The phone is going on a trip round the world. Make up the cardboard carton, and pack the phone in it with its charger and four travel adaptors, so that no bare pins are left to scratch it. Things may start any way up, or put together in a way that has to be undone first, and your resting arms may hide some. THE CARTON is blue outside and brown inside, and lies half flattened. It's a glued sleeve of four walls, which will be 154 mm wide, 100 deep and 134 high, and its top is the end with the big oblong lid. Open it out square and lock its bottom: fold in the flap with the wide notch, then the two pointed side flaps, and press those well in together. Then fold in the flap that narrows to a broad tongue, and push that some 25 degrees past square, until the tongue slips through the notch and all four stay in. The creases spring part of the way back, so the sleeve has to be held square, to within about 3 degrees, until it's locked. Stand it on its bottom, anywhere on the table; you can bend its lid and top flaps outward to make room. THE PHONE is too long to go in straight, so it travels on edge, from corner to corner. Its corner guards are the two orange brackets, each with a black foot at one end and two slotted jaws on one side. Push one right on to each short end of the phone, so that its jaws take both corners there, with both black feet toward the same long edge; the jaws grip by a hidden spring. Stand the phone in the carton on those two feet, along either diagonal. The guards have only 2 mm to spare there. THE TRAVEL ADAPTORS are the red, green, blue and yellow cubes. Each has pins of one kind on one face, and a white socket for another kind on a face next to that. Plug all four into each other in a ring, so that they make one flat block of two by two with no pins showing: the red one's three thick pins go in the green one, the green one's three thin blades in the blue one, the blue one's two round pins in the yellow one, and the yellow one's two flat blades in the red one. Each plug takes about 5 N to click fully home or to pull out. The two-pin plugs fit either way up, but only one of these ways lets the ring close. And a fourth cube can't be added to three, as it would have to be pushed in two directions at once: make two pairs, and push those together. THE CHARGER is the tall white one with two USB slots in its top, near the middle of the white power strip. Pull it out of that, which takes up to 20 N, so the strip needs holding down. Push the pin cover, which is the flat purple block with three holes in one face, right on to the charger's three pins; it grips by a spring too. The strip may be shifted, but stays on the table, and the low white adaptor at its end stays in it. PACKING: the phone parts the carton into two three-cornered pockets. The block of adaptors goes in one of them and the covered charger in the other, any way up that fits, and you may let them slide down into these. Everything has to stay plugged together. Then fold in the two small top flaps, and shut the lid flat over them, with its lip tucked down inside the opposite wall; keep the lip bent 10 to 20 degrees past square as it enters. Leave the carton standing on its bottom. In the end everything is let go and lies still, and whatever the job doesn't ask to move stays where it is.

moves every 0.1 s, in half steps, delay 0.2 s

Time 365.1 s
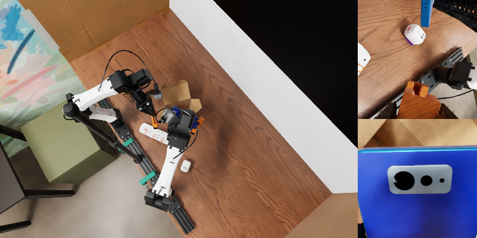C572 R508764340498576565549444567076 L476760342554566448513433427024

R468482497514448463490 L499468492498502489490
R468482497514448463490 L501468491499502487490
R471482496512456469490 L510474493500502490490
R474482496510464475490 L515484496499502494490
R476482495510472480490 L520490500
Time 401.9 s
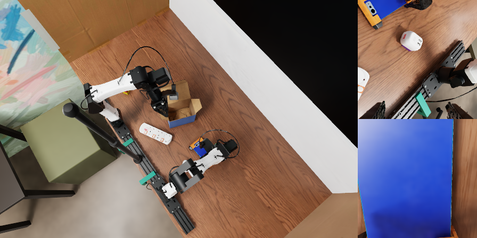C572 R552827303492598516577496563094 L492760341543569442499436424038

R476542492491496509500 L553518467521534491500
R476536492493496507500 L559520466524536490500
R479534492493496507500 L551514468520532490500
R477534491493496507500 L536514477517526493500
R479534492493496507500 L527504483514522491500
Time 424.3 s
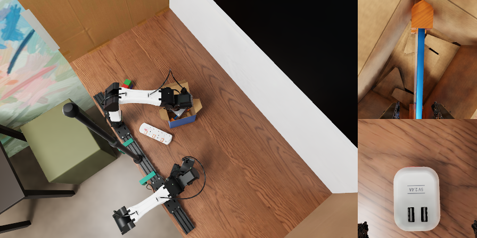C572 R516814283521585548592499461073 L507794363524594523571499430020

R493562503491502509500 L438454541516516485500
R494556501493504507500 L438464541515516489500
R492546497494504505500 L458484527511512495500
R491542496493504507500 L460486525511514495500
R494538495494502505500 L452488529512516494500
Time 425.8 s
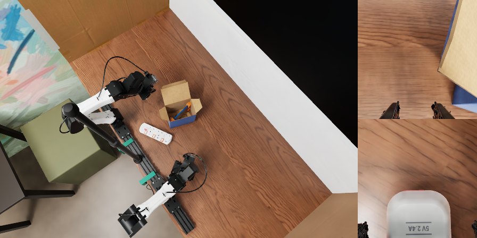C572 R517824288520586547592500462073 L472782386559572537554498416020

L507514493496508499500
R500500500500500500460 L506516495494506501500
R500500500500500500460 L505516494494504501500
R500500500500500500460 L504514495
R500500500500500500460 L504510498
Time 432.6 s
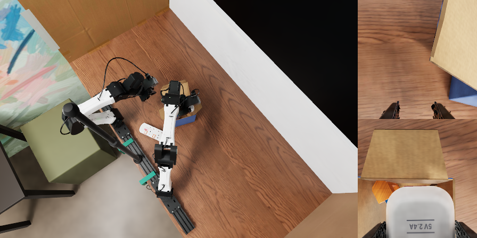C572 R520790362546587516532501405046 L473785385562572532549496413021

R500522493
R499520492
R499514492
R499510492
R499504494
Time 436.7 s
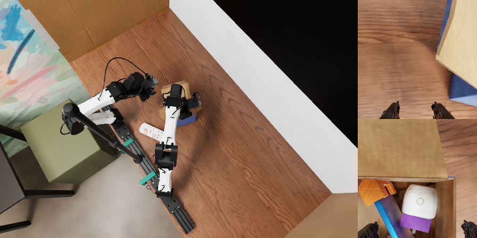C572 R520796360545588516533500405058 L473785385562572532549496413021

R502496504
R502496504
hold
hold
hold
R500504500
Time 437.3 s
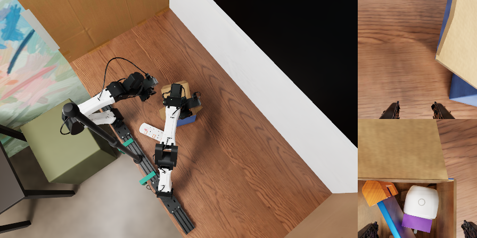C572 R521795360545588516533501405058 L473785385562572532549496413021

R500504500
R500504500
R500506500 L475514511495492506500
R500506500 L449528520490482510500
R500506500 L438534521488480513500
R500506500 L437534519488480513515
R500506500 L436534520488482513515
R500504500 L437534519486484512507
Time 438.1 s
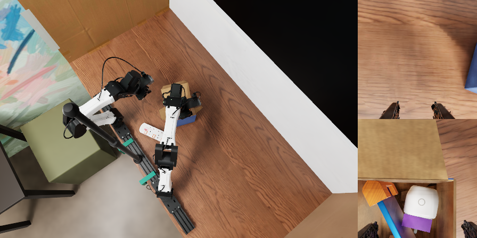C572 R521795360545588516533501405058 L464790389552578535560495420025

R500504500 L437534519486484512514
R500504500 L438536517486484512514
R500504500 L441536517486486512506
R500504500 L440538518485486514513
R500504500 L437540519484484515513
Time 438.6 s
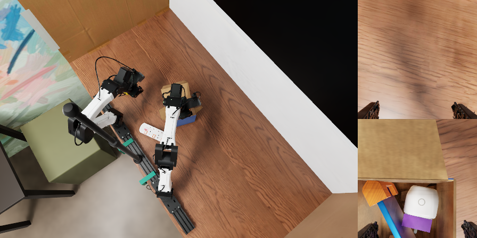C572 R521795360545588516533501405058 L448796394538585537575495434048

R500504500 L439540515484486515506
R500504500 L438538517485486514500
L440538518485486514500
L445532514488488513500
L455528512489492512500
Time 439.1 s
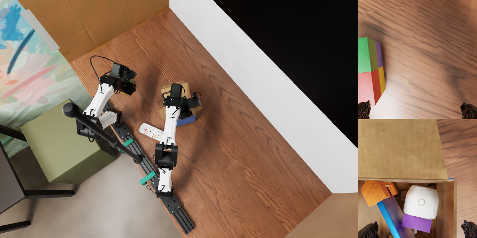C572 R521796360545588516533501405058 L435804399524592531586496449060

L463522510492494511500
L470518510493494510500
L476514510497496508500
L477510511498496506500
L481510509498498506500
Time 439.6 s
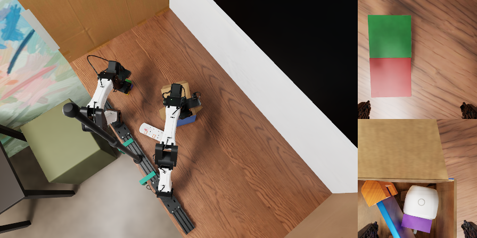C572 R521796360545588516533501405058 L426809401515595526590497457060

L483510507495498506500
L483510507496498505500
L483508510498498506500
L489504509
L494502505
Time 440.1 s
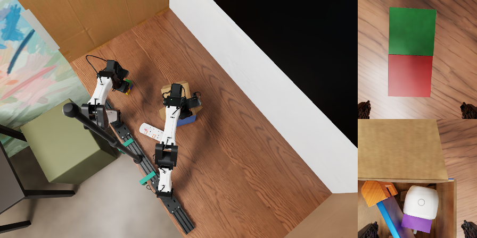C572 R521796360545588516533501405058 L423811402512596524592499461060

L496500505
L496500505
L498500506
L499500504
hold
hold
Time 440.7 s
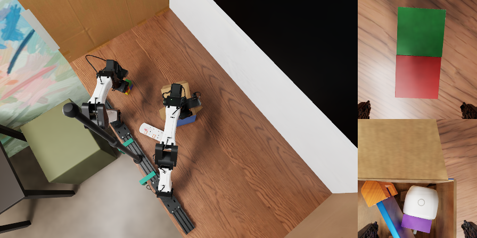C572 R521796360545588516533501405058 L421811403510597524592500461060

hold
R507496473502494497500 L504514508
R516490445505488494500 L506530512500504500500
R522478415505484489500 L510546507
R529448410512482487500 L510550497493504500500
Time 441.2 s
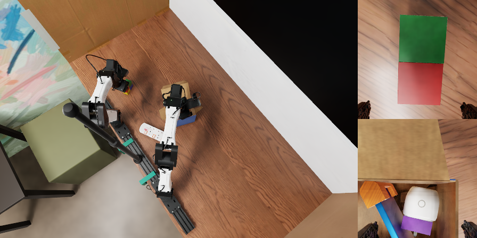C572 R521798359545588516533500406058 L421812405510596526592501461060

R527440411513480485500 L508542496
R527452411511478485500 L508538496
R526464410508476486500 L509532494
R524470409506476485500 L509528491
R520470411505474486500 L507524493
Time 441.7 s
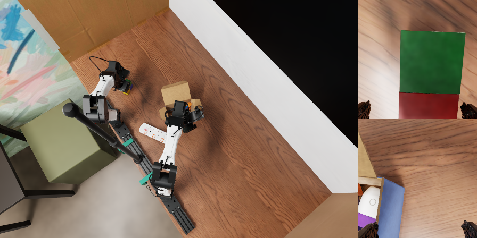C572 R527794342550583526542504409058 L422820408510596525592501460060

R509476440504478491500 L506516492
R502482467504482495500 L505512489
R493492490503486500500 L505508489
R493498493502490501500 L505508489
R494494495504492501500 L506508492
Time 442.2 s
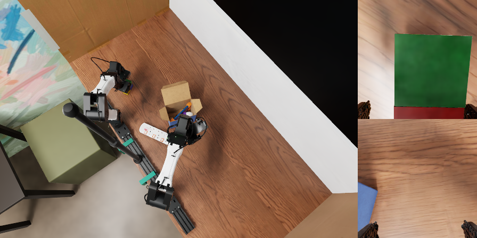C572 R531790329553578533550502413058 L422822408510596524591501459060

R495492496504494501500 L506506492
R495490496506496502500 L505504494
R495488496506496502500 L502504497
R495490496504496501500 L501502496
R497494498
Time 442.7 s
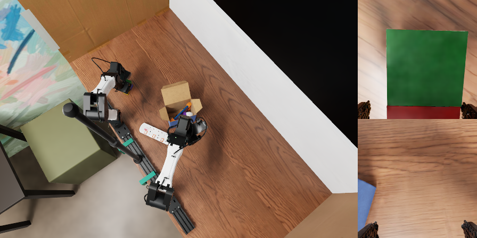C572 R531791328552578534552502415058 L423823407510597524591500459060

L500500500500500500460
L500500500500500500460
L500500500500500500460
L500500500500500500465
L500500500500500500465
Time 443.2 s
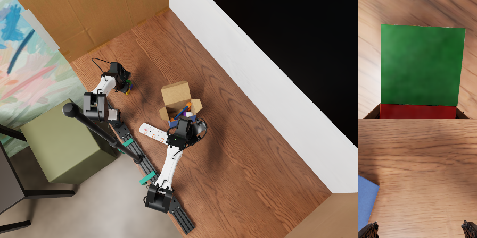C572 R530790328551578536554503416058 L423823407510597523591500459036

L500500500500500500465
L500472500
L497444500
L491416499
L487396511516504499490
L488402523521506498490
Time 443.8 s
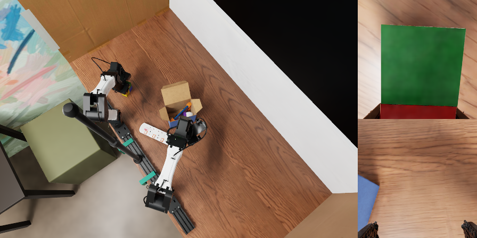C572 R530790328551578536554503416058 L422822402509598516591498460036

L489404512521510498490
L492406494514512498490
L495398484515514496490
L506396485518516496490
L519400481519516494490
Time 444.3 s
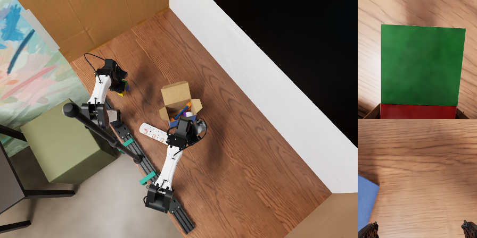C572 R530790328551578536554503416058 L419807397509598515591499458036

L528402476518516496490
L523426489516514495490
L529430487516512495490
L538430475512510494490
L546420464512510494490
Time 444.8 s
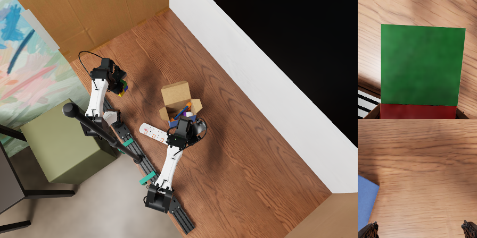C572 R530790328551578536554503416058 L422793390510598517587500451036

L552420466515506493490
L555426466514502495490
L554430463512498494490
L534446480510492493490
L538450485511488491490
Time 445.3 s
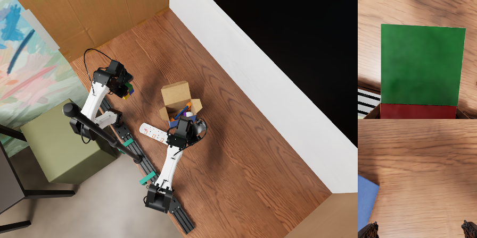C572 R530790328551578536554503416058 L431784382513598516579500439036

L549450484511492491490
L565442475511496488490
L568444475509492487490
L568452475505490489490
L568454475505490489490
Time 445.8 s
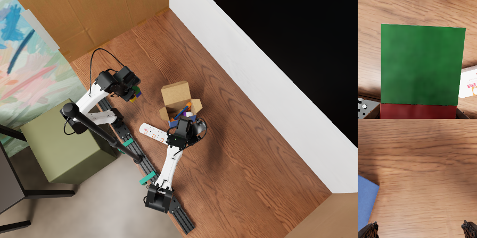C572 R530790328551578536554503416058 L442776374517597519575500434036

L569458473504490491490
L573464471503492492490
L573464471503494492490
L574472472504496495490
L578478475505498496490
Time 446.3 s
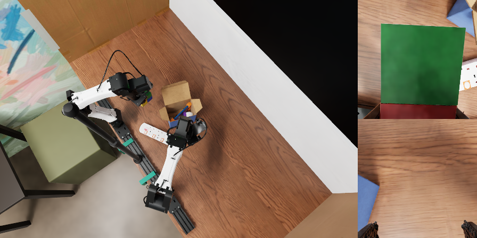C572 R530790328551578536554503416058 L459771365518597517572499430036

L579484476504500498490
L582492485505502494490
L586498493504504491490
L586500498504504491490
L580508506506506492490
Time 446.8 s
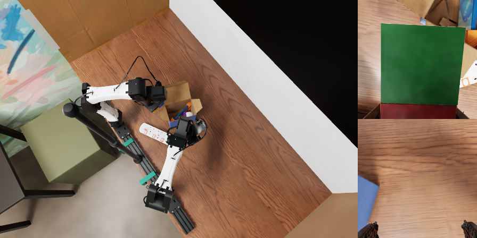C572 R530790328551578536554503416058 L475773359514598515569501428036

L572512510504506491490
L557512514506508492490
L544508515506508492490
L533504512505508494490
L522506514504506498490
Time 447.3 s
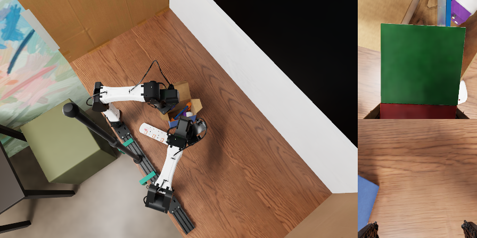C572 R530790328551578536554503416058 L489779358517597515567500426036

L517510515503506500490
L515510516504506498490
L514510518
L513508517
L513508517
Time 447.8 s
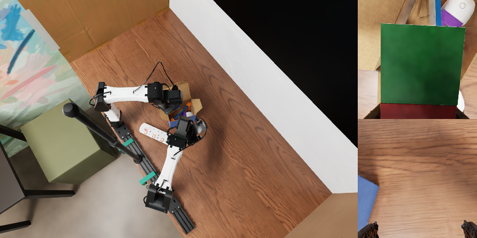C572 R530790328551578536554503416058 L494782359519597515564500423036

L513510517
L509504514
L505500514
L503496512
L503494512
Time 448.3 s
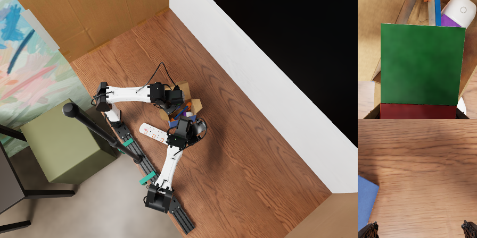C572 R530790328551578536554503416058 L495785360519597516564500423036

L505494511
L505494511
L504494508
L503494507
L502494504
L503496502
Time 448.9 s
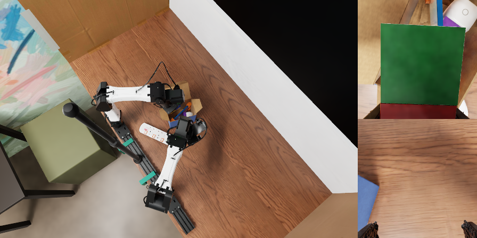C572 R530790328551578536554503416058 L496785361519597516563500423036

L503496500
L502494501
L502496501
L502496501
L502496501
L502496501
L502496501
L502496501
L502496501
L507504497
L512512494503502500490
L511512495
L504514495
L499522494
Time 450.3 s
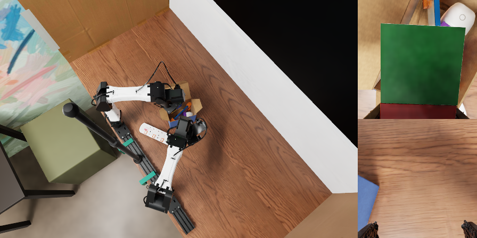C572 R530790328551578536554503416059 L497784361521596517563500423036

L499528494
L496536495
L487540493499500509490
L489536492499500509490
L489536492499500509490
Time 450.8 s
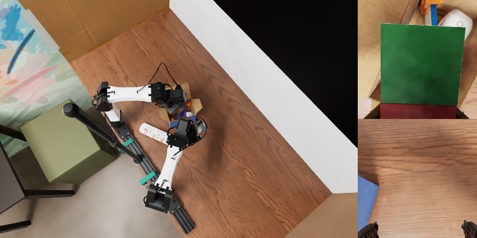C572 R530790328551578536554503416059 L499786362523596517563499423036

L490538493500500507490
L489538492499500509490
L487532493499500509490
L489528492498500506490
L489526492498500506490
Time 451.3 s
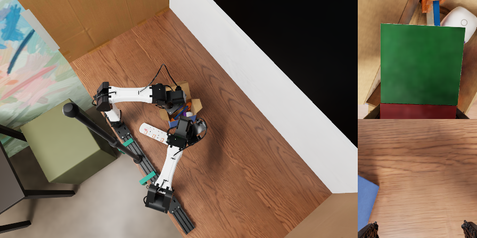C572 R530790328551578536554503416059 L499789362522596517563499423036

L487524491500500507490
L489520492498500506490
L487520493498500506490
L490514493
L495508494
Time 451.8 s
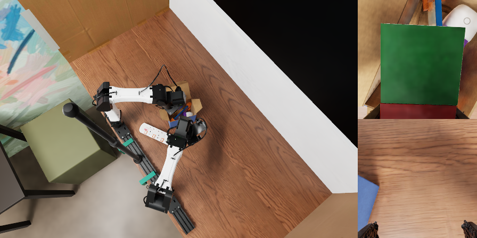C572 R530790328551578536554503416059 L498791362521596517563500423036

L499502494
hold
hold
hold
L497506500
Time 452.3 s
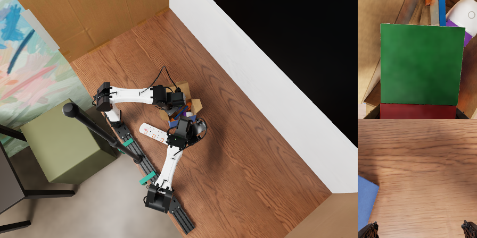C572 R530790328551578536554503416059 L497792361520597517563501423036

L493510503
L490516503499498502490
L490516503
L494522501
L497530500
L496530499
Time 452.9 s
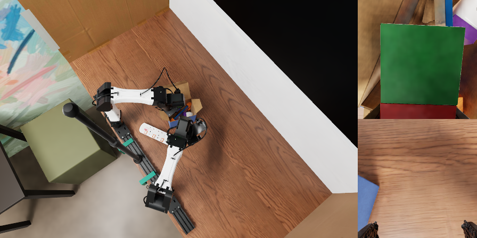C572 R530790328551578536554503416059 L496796361518597517564502423036

L497528498
L498520499
L500514500
L500506500
hold
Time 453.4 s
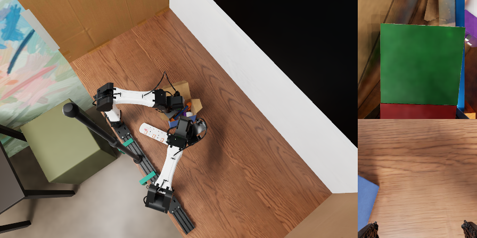C572 R530790328551578536554503416059 L496804361518597517564501423036

hold
hold
L498498499498502499514
L498498499498502499514
L497496500498502499512
L496498499
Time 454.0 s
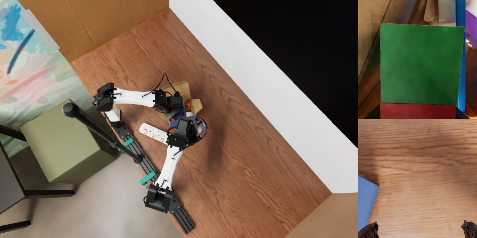C572 R530790328551578536554503416059 L496804361519597517564501423042

L496500499
L497502498
L496478499
L496452502
L503444502
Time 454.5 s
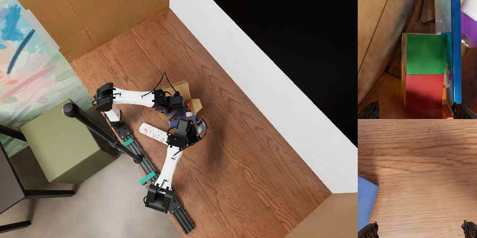C572 R530790328551578536554503416059 L496804361520597516564500423048

L512444504499498494500
L516460505500498493500
L516472505500498493500
L514482505502498494500
L514482505
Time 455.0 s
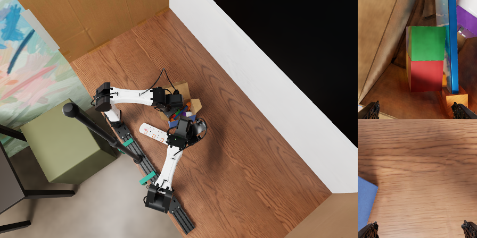C572 R530790328551578536554503416059 L494798361517597516563501422048

L514482505
L514482505
L511488505
L505494504
L502498504
L502498504
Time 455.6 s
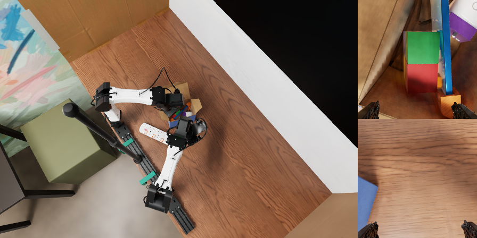C572 R530790328552578536554503416059 L496796361519597516563500422048

L499500504
L499502504
hold
hold
hold
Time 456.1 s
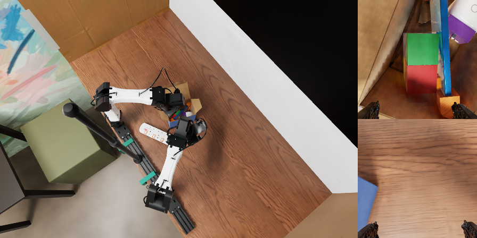C572 R530790328552578536554503416059 L496795361520597516563500422048

R506494519505498511500 L478484489495502494488
R512486538509498521500 L458466477489504487488
R516478556513496529500 L440452464484506481494
R505490548508494526500 L452470468485506487500
R501498550507490527485 L448488462484508488473
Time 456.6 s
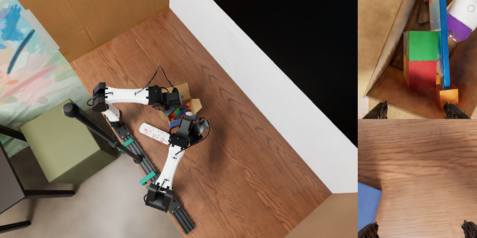C572 R533787330549579538552508415059 L493791360525596515563496422037

R503496557509490531485 L436502456481510491473
R509492566511490535492 L426496449481510486487
R508494570513490539483 L435518450480512480489
R505494575515488541484 L442554453479512482490
R504496572513488539493 L450576456479512488500
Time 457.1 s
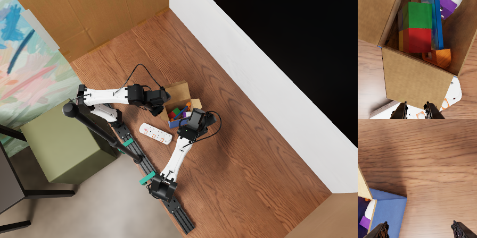C572 R537784340535583543551522417040 L481784355539592508560481422005

R505502578515488543483 L466576465480512493500
R508504587519488549483 L480568473481510491500
R502508568515490541492 L489552477485510497500
R499518569515490543488 L489536482490510503500
R500522574518488547488 L496520485493508503500
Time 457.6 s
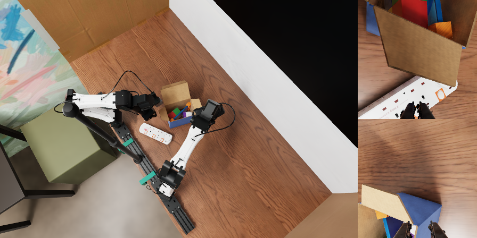C572 R543783353515584552547540421012 L474794351550587498554467422000

R501520563513490539500 L497516488496508502500
R497544552513490544500 L495516489496508502500
R494554553516490546500 L495518489496508502500
R496564546519490549500 L496514492499506502500
R493574537518490547500 L496508495
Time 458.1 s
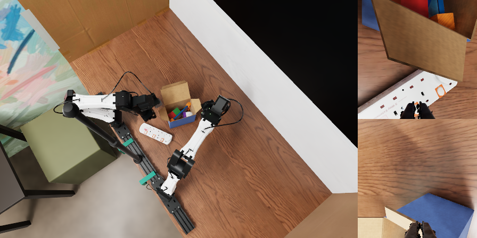C572 R545787364495581559538556427000 L474796350550587495553465422000

R465554517512490538500 L516502502
R439542503505490531500 L534500507
R428516494501492523500 L543488512
R430482491504492515500 L548470515
R425454495509492509500 L557456517
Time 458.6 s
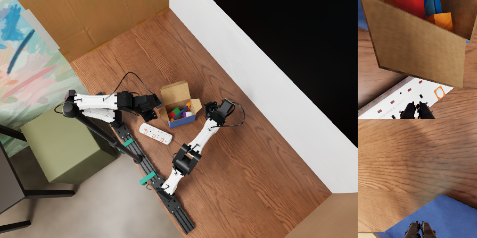C572 R545799368479574564527567431000 L476798350549587494551465421000

R424442496511492505500 L560452516500500493500
R419456493508494506500 L561468517
R417476492505494506500 L563476519
R419496488503494507500 L566486518
R423508486501496506500 L563494519
